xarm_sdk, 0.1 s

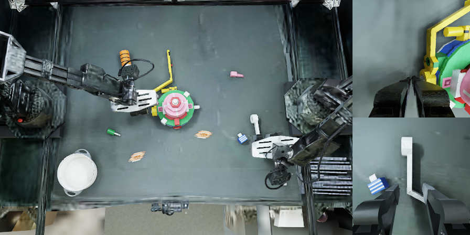R -99 -284 31, 36 13 -92, 9 -99 -11, 35. L -7 101 28, 2 -28 -96, 8 -96 28, 0. Camera -264 -1 990, 24 0 -97, -1 -100 0
right.set_servo_cartesian([-99.0, -284.1, 31.5, -173.4, -21.9, 2.8])
right.set_gripper_position(443)
left.set_servo_cartesian([-7.0, 101.3, 27.9, 163.8, 0.0, 4.9])
left.set_gripper_position(0)

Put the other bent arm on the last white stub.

right.set_servo_cartesian([-93.2, -285.7, 25.5, -173.9, -22.6, 2.5])
right.set_gripper_position(444)
left.set_servo_cartesian([-5.6, 95.7, 22.7, 163.5, 0.1, 5.5])
